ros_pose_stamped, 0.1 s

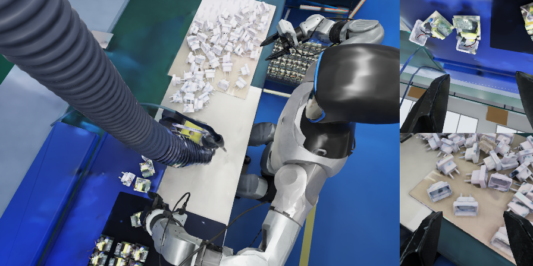R 125 -348 102, 74 42 -52, 49 -87 -1, 56. L 341 284 112, 61 -23 -76, 9 97 -23, 57. Camera 194 236 758, 10 -30 -95, -95 -30 0
right_pose: {position: {x: 0.1251, y: -0.3479, z: 0.1024}, orientation: {x: -0.844, y: -0.218, z: -0.474, w: 0.128}}
right_gripper: {position: 0.0557}
left_pose: {position: {x: 0.3408, y: 0.2836, z: 0.1120}, orientation: {x: 0.007, y: 0.938, z: -0.122, w: 0.324}}
left_gripper: {position: 0.0567}

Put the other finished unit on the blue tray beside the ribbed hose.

right_pose: {position: {x: 0.1253, y: -0.3479, z: 0.1025}, orientation: {x: -0.844, y: -0.219, z: -0.474, w: 0.127}}
right_gripper: {position: 0.0572}
left_pose: {position: {x: 0.3418, y: 0.2837, z: 0.1141}, orientation: {x: 0.004, y: 0.937, z: -0.124, w: 0.328}}
left_gripper: {position: 0.0574}
